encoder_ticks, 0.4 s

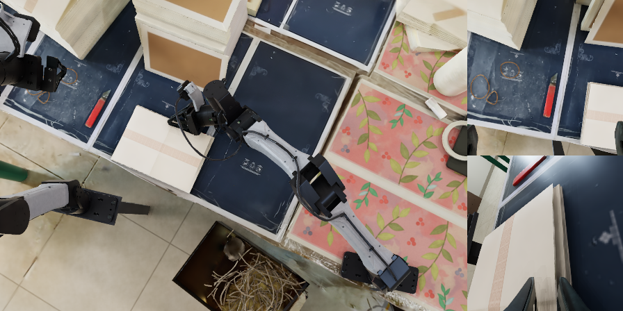R joints 57 164 134 -2 -42 25, 281 219 27, -22 90 -39, 72 -12 -68, 17. L joints 14 76 98 -85 6 12, 269 462 312, 46 0 -89, -1 -100 0, 98. Camera 50 -6 1062, 16 4 -99, 22 -97 0
2695,3909,3573,2024,1566,2335,17,2202,2918,3161,1082,2117,2190,98

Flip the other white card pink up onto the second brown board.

2695,3908,3570,2029,1564,2335,22,2202,2918,3161,1082,2117,2190,98
